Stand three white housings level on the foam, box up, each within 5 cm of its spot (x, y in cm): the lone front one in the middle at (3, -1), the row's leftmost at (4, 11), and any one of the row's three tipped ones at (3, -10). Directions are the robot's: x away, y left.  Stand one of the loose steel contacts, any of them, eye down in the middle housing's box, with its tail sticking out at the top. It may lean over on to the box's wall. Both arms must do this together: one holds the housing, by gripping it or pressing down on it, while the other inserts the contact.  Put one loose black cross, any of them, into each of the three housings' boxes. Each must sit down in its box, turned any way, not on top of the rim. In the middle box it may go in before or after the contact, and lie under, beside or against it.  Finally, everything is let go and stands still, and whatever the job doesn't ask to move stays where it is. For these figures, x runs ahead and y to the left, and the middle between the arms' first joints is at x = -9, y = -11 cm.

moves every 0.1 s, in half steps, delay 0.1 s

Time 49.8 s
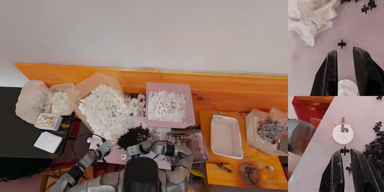C563 R483743274430568477470501595009e557706271 L453747281533590530568499427015e421680233

R492498496498504511500
R492498496496504512500
R492498496496504512500
R492498496497504509500
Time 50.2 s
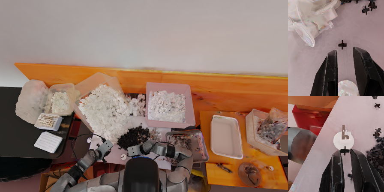C563 R481742273424562477472502596009e558708269 L453747281533589530568499427015e421680233

R492498496498504511500
R491498494498504511500
R491498494496504512500
R492498496498502511500
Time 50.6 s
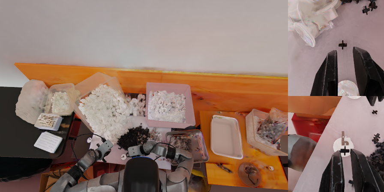C563 R480741273420556478475501597009e559709266 L453747281533589530568499427015e421680233

R494500494497502507500
R497500495
R499502496
R498502494
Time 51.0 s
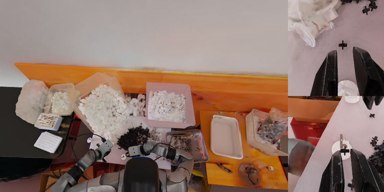C563 R479741273418553479476501597009e559710265 L453746281533589530568499427015e421680233

R498502494
R498504494
R498502494
R499502496
R499502496
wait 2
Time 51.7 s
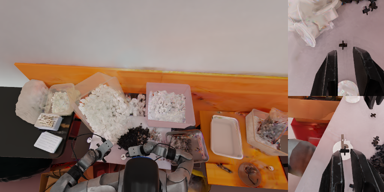C563 R479741272418553479476502597009e559710265 L453746281533589530568499427015e421680234

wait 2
R484504498 L504510502
R470506498 L507522503503500498500
R474516501 L507530496
R487524506 L502530492
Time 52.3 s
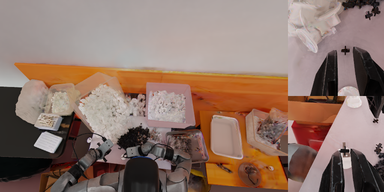C563 R476742271417552478476502597009e556712265 L454748283534588532568500427015e420681235

R496518505 L500520493
R498508501 L499512491
R500504500502500499514 L500506493
R500502500500500500514 L499504496
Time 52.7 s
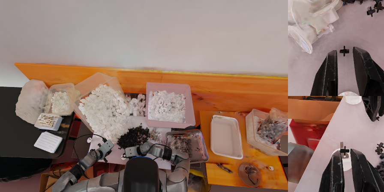C563 R475744272418553479476502597011e555712266 L454750282534588532568500427015e420682235

R500500500500500500508 L499504496
L499504496
L499504496
L499502496
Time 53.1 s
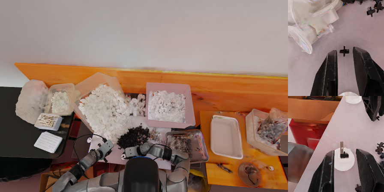C563 R475744272418553479476502597022e555712266 L454751282535588532568500427015e420682235

L499502496
L499502496
L499502496
L499502496
L501502497
R512484507 L501504497
R524468510 L499506496
R536446529501498502518 L501504497498500501492
R541434542499498503518 L501504497498500501492
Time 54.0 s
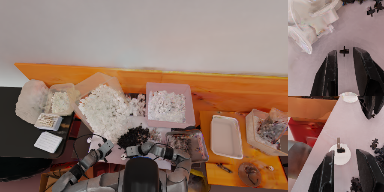C563 R478742274418554480477501597026e557711266 L454751282535588532568500427014e420682235

R534442543499500503510 L498504497
R524456532 L495504496
R511474517 L495502496
R506486508 L496500498
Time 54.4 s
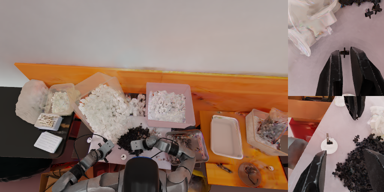C563 R483734280418554480476501597040e561706269 L455751282535588532568500426009e420683235

R502492503 L496496498
R501494504 L496492498
R501496504 L495482496502500499500
R501496504 L494472499504500495500
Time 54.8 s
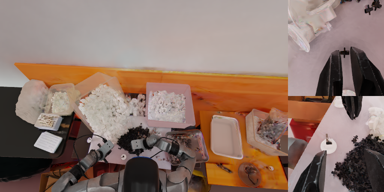C563 R483733280418553479476501597040e562705269 L454750281534589531568499427009e421682234

R502496503 L489464498516504484500
R502498503 L483456500531508474500
L467460491541510468500
L462462487547512466500
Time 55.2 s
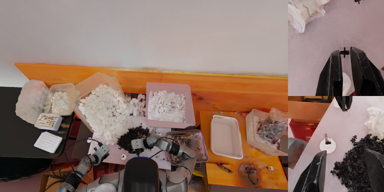C563 R484733281418553480477501597040e562705269 L451747276544582536569495428009e423682223

L462472475545514463500
L460478466542514462500
L467488465534512465500
L468492466529510468500
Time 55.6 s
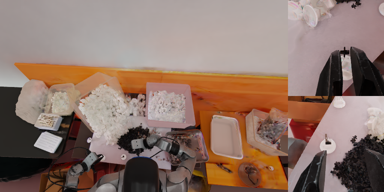C563 R484732281418553480476501597040e562705269 L444742272562559552565499424009e429690213

L475494474522506475500
L479496480517502482500
L487496487509502492500
L492496496505500497500
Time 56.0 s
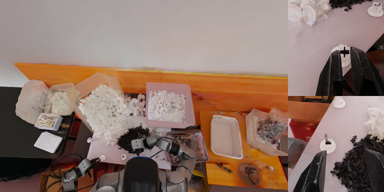C563 R484732281418553480476501597040e562705269 L441742268572542555562498421009e432699214

L497494499
L497492502
L497494502
L498494504
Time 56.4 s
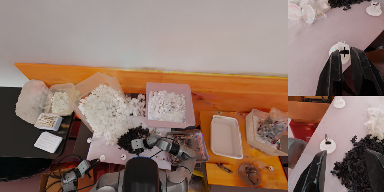C563 R484732281418553480476501597040e562705269 L440742267572541555561498421009e432700214

L497496502
L498496501
hold
hold
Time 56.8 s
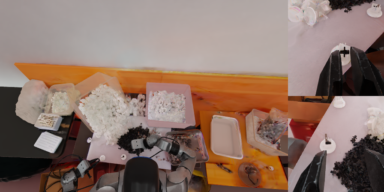C563 R484732281418553480477501597040e562705269 L440742267572541556562499421009e432700214

hold
hold
L511502509
L521506520
L521516517
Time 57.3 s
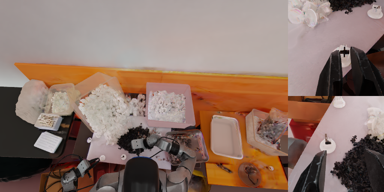C563 R484732281418553480477501597040e562705269 L441741269572540557562500421009e432700214

L516524509
L508518502
L505514497
L502506496498500501514
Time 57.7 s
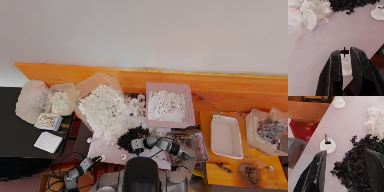C563 R484732281418553480477501597040e562705269 L443744271572540556562500421009e432701215

L502506496500500500514
L503504498500500500509
L502504499
L502504499
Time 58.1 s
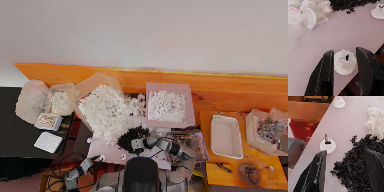C563 R484732281418553480477501597040e562705269 L443744270572540557562500421022e433701215

hold
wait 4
L488488493
L477478484
L465454477500498500518
